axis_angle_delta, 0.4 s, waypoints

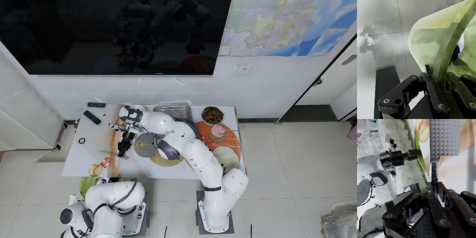R 296 334 615, -81 36 -46, 38 -28 -88, 17. L 49 485 447, 35 -7 -93, 93 -7 36, 20. Camera -164 -10 1797, 53 -3 -85, -2 -100 2

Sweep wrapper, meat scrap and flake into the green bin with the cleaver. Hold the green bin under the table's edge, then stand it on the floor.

right position: -3.0 1.3 -2.0; rotation: -0.24 0.11 0.97 2.2; gripper: 0.0
left position: 0.0 0.0 0.0; rotation: 0.80 0.60 0.05 0.1; gripper: 0.0
